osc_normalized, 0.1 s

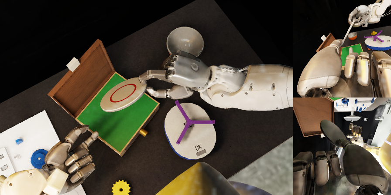R 442 -88 248, 30 88 -36, -74 -2 -67, 5, tips -38 -86 190, -35 -100 193, -22 -78 99, -2 -81 93, 16 -87 81. L 408 82 238, 34 -93 11, -33 -22 -92, 34, tips -45 74 191, -44 122 197, -20 79 100, 0 81 94, 18 85 83. Camera 222 31 955, 26 -15 -95, -50 -86 0

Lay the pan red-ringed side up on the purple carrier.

[0.000, 0.000, 0.000, -0.004, -0.013, 0.006, 1.00, 0.000, 0.000, 0.000, 0.000, 0.000, 0.000, 0.000, 0.000, 0.000, 0.000, 0.000, 0.000, 0.000, 0.000, 0.000, 0.010, -0.019, 0.006, -0.013, 0.005, 0.009, 0.28, 0.000, 0.000, 0.000, 0.000, 0.000, 0.000, 0.000, 0.000, 0.000, 0.000, 0.000, 0.000, 0.000, 0.000, 0.000]
